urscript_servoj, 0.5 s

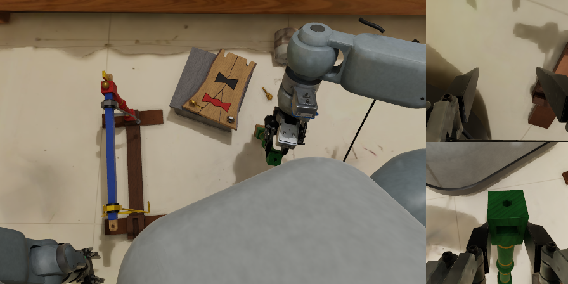R joints -33 21 -25 118 2 19 -83, 184 -189 304, -42 34 -85, 54 84 7, 30. L joints -31 -48 154 -115 135 -12 8, 110 342 129, -16 -5 -99, 98 -9 -16, 58. Camera 93 13 1203, 20 -9 -98, -41 -91 0
servoj([-0.5702, 0.3681, -0.4398, 2.0521, 0.0309, 0.3316, -1.4555]) # right
rq_move(180) # right
servoj([-0.5493, -0.8382, 2.6825, -2.0036, 2.3573, -0.2064, 0.1380]) # left
rq_move(108) # left

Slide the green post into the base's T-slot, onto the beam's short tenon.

servoj([-0.4531, 0.4773, -0.5718, 2.0389, 0.1199, 0.3158, -1.4634]) # right
rq_move(255) # right
servoj([-0.5402, -0.8185, 2.6764, -1.9854, 2.5327, -0.1562, 0.1010]) # left
rq_move(106) # left
